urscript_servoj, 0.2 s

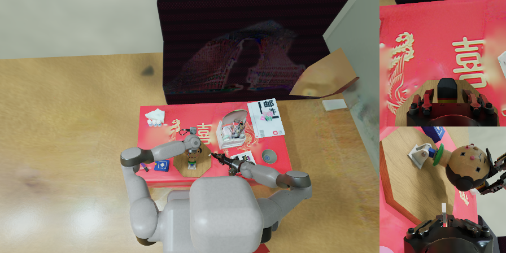R joints -21 38 -72 79 -20 10 23, 435 -122 90, 53 69 -49, 54 16 82, 6. L joints -1 -68 64 -85 -122 17 -62, 530 15 150, 39 -3 -92, -9 -100 0, 53. Camera 37 33 1491, 41 0 -91, -3 -100 -2
servoj([-0.3667, 0.6552, -1.2504, 1.3768, -0.3472, 0.1782, 0.4021]) # right
rq_move(237) # right
servoj([-0.0122, -1.1892, 1.1176, -1.4810, -2.1317, 0.3021, -1.0880]) # left
rq_move(101) # left

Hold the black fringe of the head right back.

rq_move(255) # right
servoj([-0.0112, -1.1847, 1.1177, -1.4900, -2.1326, 0.2990, -1.0906]) # left
rq_move(100) # left
